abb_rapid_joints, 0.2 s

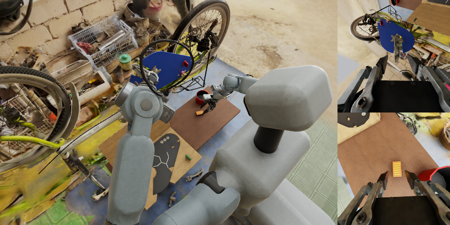R joints -49 33 -2 85 13 -24 -51, 443 -301 190, 24 43 -87, 87 -49 0, 47. L joints -107 -23 92 -116 -20 -23 62, 418 137 846, 63 -49 -60, 1 78 -62, 54. Camera -18 423 1436, 41 -36 -84, -67 -74 0
T_ROB_R: MoveAbsJ [-49.3,32.9,-1.9,85.1,13.1,-23.9,-51.1], vmax, fine, tool0;
T_ROB_R: g_MoveTo 47.1;
T_ROB_L: MoveAbsJ [-107.0,-22.5,92.2,-116.2,-20.0,-22.5,62.3], vmax, fine, tool0;
T_ROB_L: g_MoveTo 53.8;

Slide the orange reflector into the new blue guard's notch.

T_ROB_R: MoveAbsJ [-48.7,34.0,-2.5,83.9,12.4,-23.4,-50.9], vmax, fine, tool0;
T_ROB_R: g_MoveTo 48.0;
T_ROB_L: g_MoveTo 54.6;
